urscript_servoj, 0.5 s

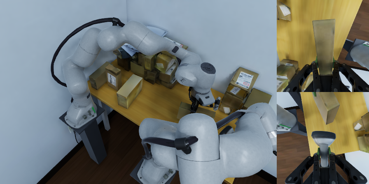R joints 22 -40 -76 -143 -19 114 -115, 265 -571 200, 9 42 -90, 99 -15 2, 32. L joints -30 36 -43 -92 28 117 -4, 296 -314 197, 3 -1 -100, -97 -24 -3, 49. Camera -408 -445 1113, 52 39 -76, 60 -80 0
servoj([0.3897, -0.6921, -1.3270, -2.4900, -0.3402, 1.9964, -2.0124]) # right
rq_move(163) # right
servoj([-0.5239, 0.6277, -0.7562, -1.6007, 0.4939, 2.0455, -0.0705]) # left
rq_move(113) # left

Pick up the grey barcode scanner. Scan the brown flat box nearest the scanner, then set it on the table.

servoj([0.4306, -0.6744, -1.3456, -2.4467, -0.3619, 1.9024, -2.0891]) # right
rq_move(254) # right
servoj([-0.6041, 0.7582, -0.7450, -1.4156, 0.5270, 1.9564, 0.0733]) # left
rq_move(230) # left
